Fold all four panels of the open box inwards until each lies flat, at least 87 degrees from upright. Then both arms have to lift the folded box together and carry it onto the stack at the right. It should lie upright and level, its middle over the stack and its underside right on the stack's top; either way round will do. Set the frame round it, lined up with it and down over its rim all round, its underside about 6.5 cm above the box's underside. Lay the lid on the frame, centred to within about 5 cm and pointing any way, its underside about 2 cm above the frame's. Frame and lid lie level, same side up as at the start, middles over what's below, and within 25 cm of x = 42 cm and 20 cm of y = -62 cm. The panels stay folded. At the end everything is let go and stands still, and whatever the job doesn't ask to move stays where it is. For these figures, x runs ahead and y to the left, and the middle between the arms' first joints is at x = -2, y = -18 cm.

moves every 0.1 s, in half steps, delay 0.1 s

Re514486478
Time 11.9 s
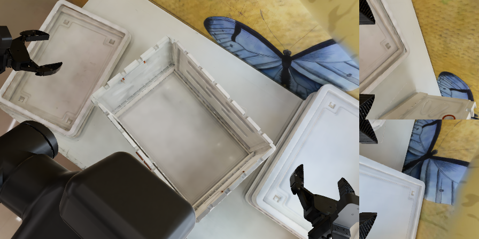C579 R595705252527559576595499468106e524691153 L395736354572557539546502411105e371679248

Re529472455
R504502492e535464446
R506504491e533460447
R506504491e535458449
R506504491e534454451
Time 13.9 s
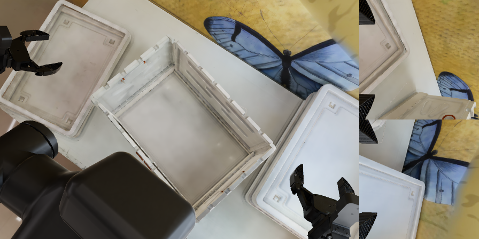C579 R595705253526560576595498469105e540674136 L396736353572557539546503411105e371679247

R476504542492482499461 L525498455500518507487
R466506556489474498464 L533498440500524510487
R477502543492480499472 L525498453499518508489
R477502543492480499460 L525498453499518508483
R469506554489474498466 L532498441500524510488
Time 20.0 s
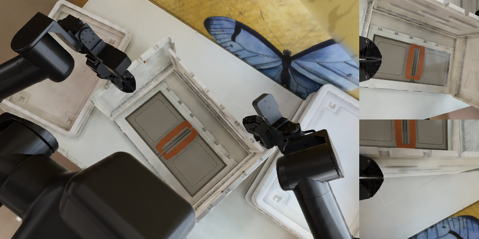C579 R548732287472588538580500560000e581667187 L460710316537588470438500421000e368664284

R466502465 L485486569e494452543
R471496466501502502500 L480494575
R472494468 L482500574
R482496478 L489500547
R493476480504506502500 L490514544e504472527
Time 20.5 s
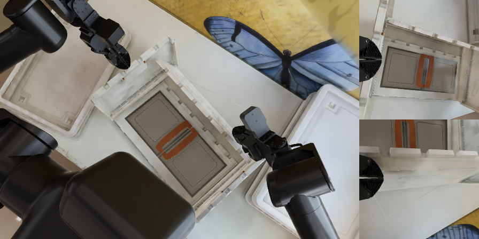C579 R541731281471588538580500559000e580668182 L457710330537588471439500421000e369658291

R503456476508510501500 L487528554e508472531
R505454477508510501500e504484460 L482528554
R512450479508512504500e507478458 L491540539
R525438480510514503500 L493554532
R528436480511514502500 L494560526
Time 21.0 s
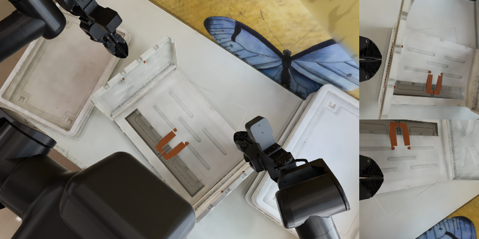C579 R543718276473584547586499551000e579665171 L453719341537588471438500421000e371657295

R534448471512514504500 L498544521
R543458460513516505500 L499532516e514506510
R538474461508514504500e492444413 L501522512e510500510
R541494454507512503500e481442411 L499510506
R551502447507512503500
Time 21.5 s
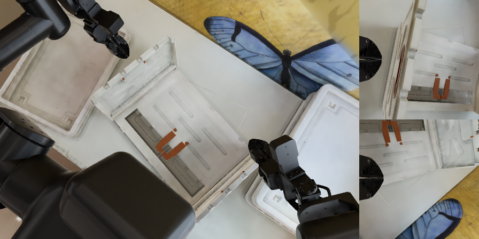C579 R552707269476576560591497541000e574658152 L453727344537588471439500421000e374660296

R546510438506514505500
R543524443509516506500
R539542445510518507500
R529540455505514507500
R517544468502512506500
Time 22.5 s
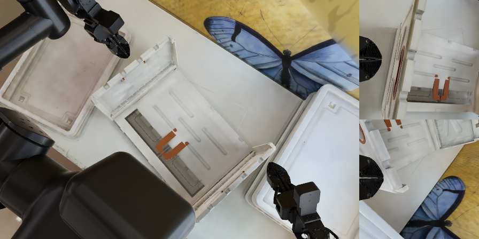C579 R565721254483566573597499523000e551658129 L453727344538588471439500421000e374659297

R503516493501502502500
R504516495
R501516494501504502500
R499514496
R501514494
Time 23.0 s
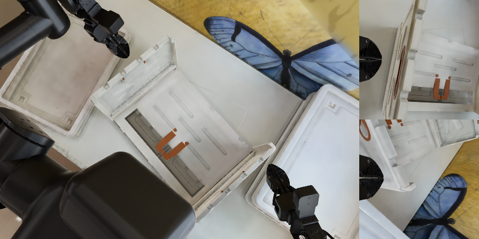C579 R566724253484565574598500521000e549658129 L453727344537588471439500421000e374659297

R504514495501502502500
R502510496
R499506496
R498502497
hold
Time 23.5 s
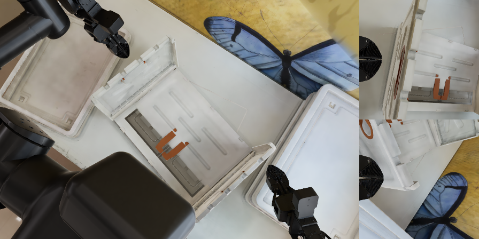C579 R566726253484564575598500520000e548659129 L453727344537588471439500421000e374659297

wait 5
R494502509 L507500493
R486502518 L516502484
R469504536 L529504465
R459504549 L539508448
R450502557 L545510439
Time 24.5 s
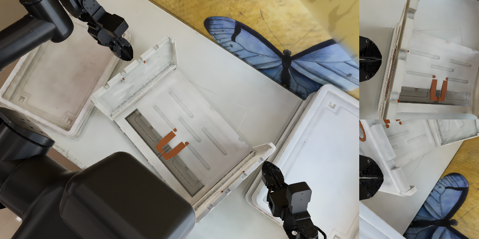C579 R561728258485565575598500520000e550662132 L458727339538588472439501421000e374660296

R450502560 L546510438
R465500540 L532506458
R465500540 L532506458
R460504548 L539508451
R466498539 L532504458
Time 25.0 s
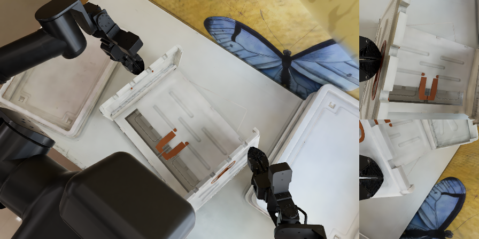C579 R551729269485565574598500520000e554669140 L468729327537588472439500421000e375663295

R477494526496504505514 L533502460500504500500
R483494522490508507514 L542502455
R488490521495504503512 L535500460
R500484507490506507533 L534494461501504502540
R505484494479512515530 L541492454503504505540
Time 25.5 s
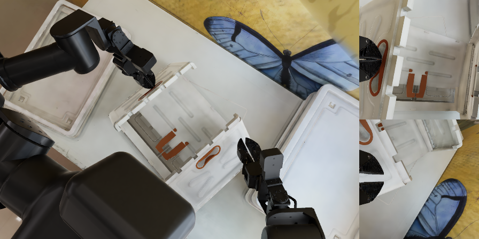C579 R546729272483570569598508515019e553678149 L475730319535589472438500421007e379668295

R512478504489510508522 L536492457501506502535
R516476506490512507537 L534490458504506502540
R511482492480514514531 L541490454506506505540
R513478505489510508522 L536490457501508502540
R518478504489510508536 L535502460504506502540
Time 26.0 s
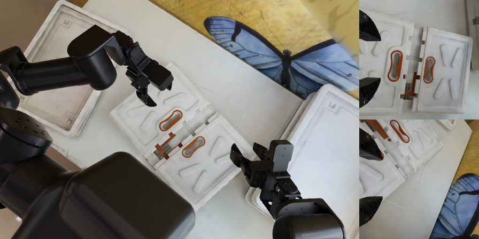C579 R548726270482578560598520503068e553685161 L484728308531591473434500425074e387672297

R513482491483510514530e574466528 L539516455506506505532
R528486488481512511522e574460518 L537514449502508503520
R532486480482508513516e572452508 L533520457502506503509
R532492472484500516509 L536530455505506507500
R529498475486498512506 L535532453503508505500
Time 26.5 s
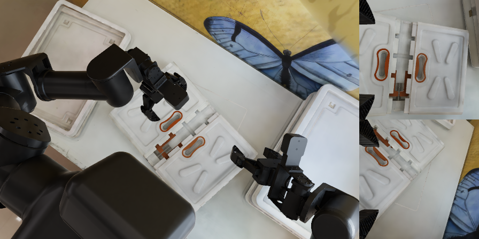C579 R551723266474583550595532496102e564680166 L493733298526594477431501428106e396678297

R519498479491498509500e541454485 L529542462503508505500
R516500481495496506500e538452478 L525554470505506507500
R513504481495496503500 L519548472505506507500
R505504489 L510542483503506505500
R502502496e520468486 L505540494502504503500
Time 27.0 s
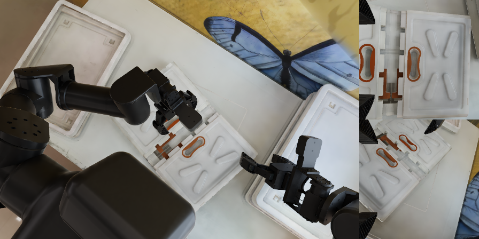C579 R554722263468583546593537497105e572671163 L499746291520596479426500432106e405683296

Re524458483 L504538495502502503500
R500504493 L503530493502502503500
R497504495 L501526492
Re517466490 L501518494501502502500
Re527454486 L501514494
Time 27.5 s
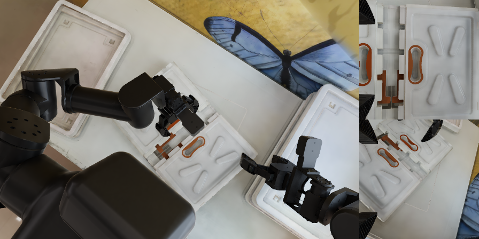C579 R554722263468583546593538497105e575667161 L499752291518597481425500433106e407684295

R501504494 L501512494
L502512496501502502500
L501514494
Re519462492 L501512494
Re519462492 L502510499
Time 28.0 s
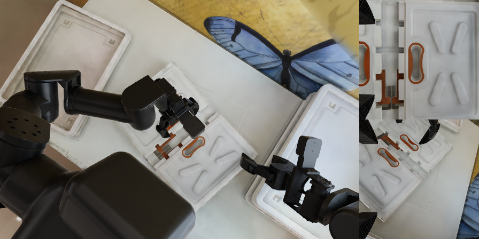C579 R554723263468583545593538497105e577662160 L499755290516597482425500434106e408685295

L502508496
L501504494
L500502493
L500502493
L501502494
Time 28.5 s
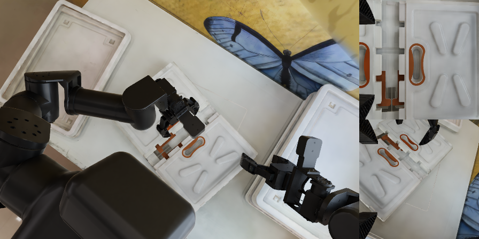C579 R554723262468583545593537497105e579659159 L500755290516597482425500434106e408685294

L501500494
hold
hold
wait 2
L501518494502500503500
L502538489503500505500
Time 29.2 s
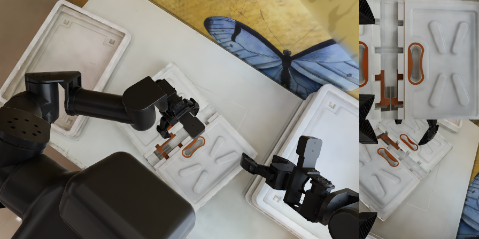C579 R554723262468583545593537497105e579658159 L500757289516597482425500434106e409686293

L501558484505500504500
L500568483506498505500
L498564480505500507500
Re506488498 L500562483
Re506486498 L502564489502500503500
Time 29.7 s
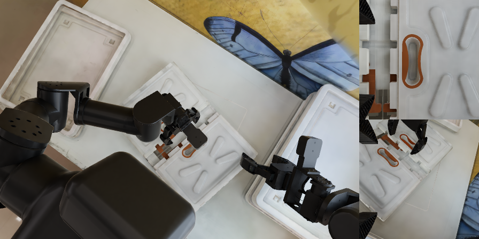C579 R554723262468583545593537497105e579658159 L501773285513598487425501434106e414690288

L502562489
L503556490
L499538496498496501500
L497522500498494501500
L501510509500486500500
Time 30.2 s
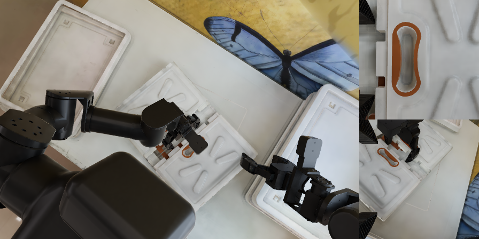C579 R554723262468583545593537497105e580657159 L502783284512598487426500433106e416693284

L500504514500478500500
L499502516500474500500
L500502517500472500500
L496502522500468503500
L495502521498468501500
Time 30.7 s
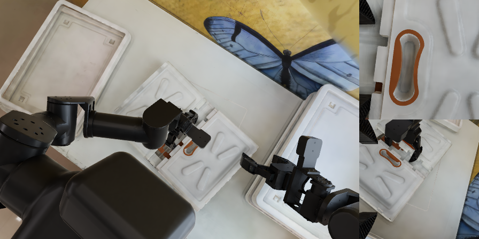C579 R554723262468583545593537497105e580657159 L503783287515598490443500418106e418695280

L495502521500468500500
L494502519501468502500
L497502517498470501500
L497504517498470501500
L494504516498468501500
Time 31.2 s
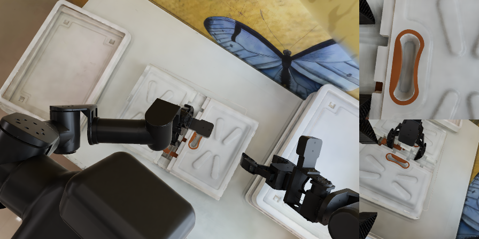C579 R554723262468583545593537497105e580657159 L503783292518598495469501405106e421697273

L492504513498468501500
L493504510498468501500
L493504510500468503500
L493504510500468503500
L493504510498470501500
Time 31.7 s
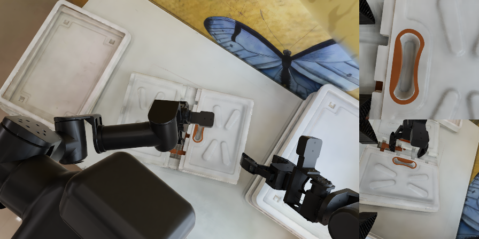C579 R554723262468583545593537497105e580657159 L503783295518598500494501400106e425699267

L493504510498470501500
L493504510498468501500
L493504505498468501500
L492504503498468501500
L491506501498470501500
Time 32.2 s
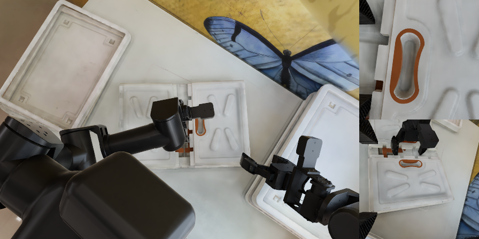C579 R554723262468583545593537497105e580657159 L503783297518598504520501402106e430700259

L491506501498472501500
L490506500498476501500
L490504500497478502500
L492502499497480502500
L492500503498482501500
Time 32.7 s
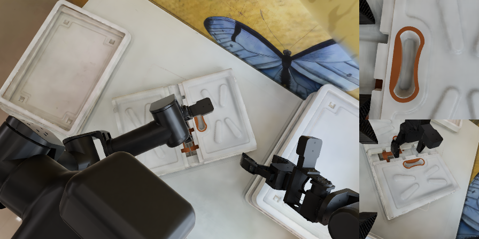C579 R554723262468583545593537497105e580657159 L503784296516598507540500408106e433700256

L495500506500484500500
L496500508500484500500
L495500506500484500500
L493500505498486501500
L493502505498486501500
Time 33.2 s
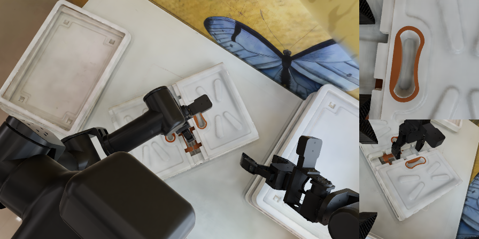C579 R554723262468583545593537497105e580657159 L503783297516598509552500414106e433700257

L495502503500486503500
L495502506501484502500
L495502506500482500500
L495502506500482500500
L495504503500482500500
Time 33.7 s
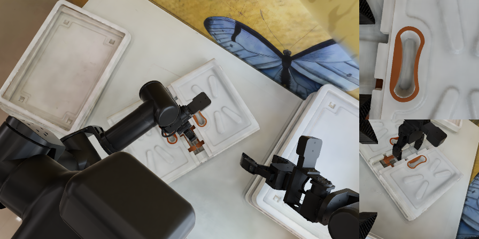C579 R554723262468583545593537497105e580657159 L502783297514598511563500422106e432700258

L495504503500478500500
L492504503498476501500
L492504503498474501500
L495504503500474500500
L494506502499472498500
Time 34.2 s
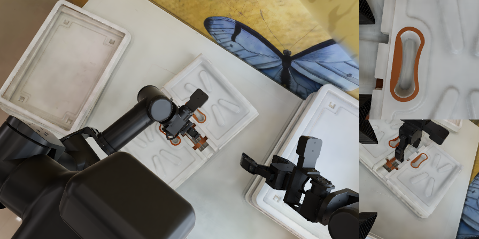C579 R554723262468583545593537497105e580657159 L502783297511598514577500437106e431700257

L494506502497470500500
L493504500498474501500
L494502502500480500500
R494504502497500500500 L493492497500492500500
R489508505494502499500 L495482496498502501500
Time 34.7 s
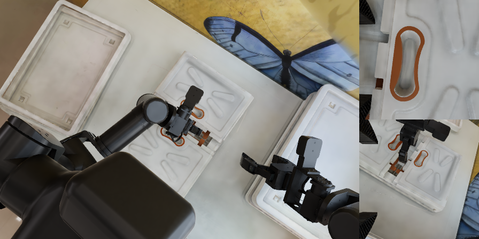C579 R553723262468584544593537496105e580658161 L501782298509598516588500452106e429700255

R484514512490504497500 L495470496498508501500e477500526
R480518514488504496500 L494464499500508500500e470500531
R476520517488504496500 L492460503503508500500
R477522519488504496500 L497454500502506499500
R472524520486504498500 L492456503498502497500
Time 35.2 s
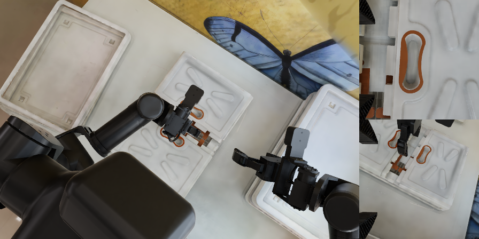C579 R548727265473589536594533489105e580664170 L500773296509599514584500446106e424700259

R471526521483504497500 L488460504495502493500e465496527
R467528523482504496500 L481466511494502492500e451494545
R466530524481506494500 L473472521493504493500
R461532525479506495500 L472474527488502486500
R458536527477506495500 L464478535487500485500e436480555
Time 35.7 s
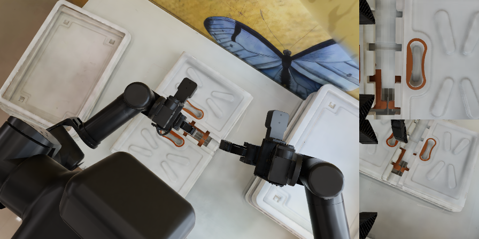C579 R540735271479595522594526478105e578670185 L496765297519598504582487444106e416699265

R460538526479508495500 L456484538484500484500e426472565
R460536523482508498500e488508560 L456488538484502484500
R467536519486510500500e495500545 L459490536485502486500
R478536518490510500500 L462492537485500486500
R483532510495508503500 L469496532486500488500e455468547
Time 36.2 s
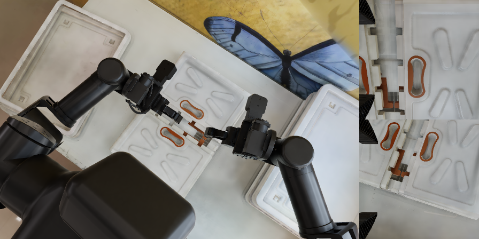C579 R531744277481598509592521466105e575674198 L486761304535593487577464447106e402692277

R486528508499508506500 L470500531490500490500e455464547
R491528504500510507500 L471504525493500493500
R492526503501510509500e503500490 L475506520493500493500
R494524502503510508500e504498488 L478504521491500491500
R499524498502508506500 L479502525491500491500e475468537
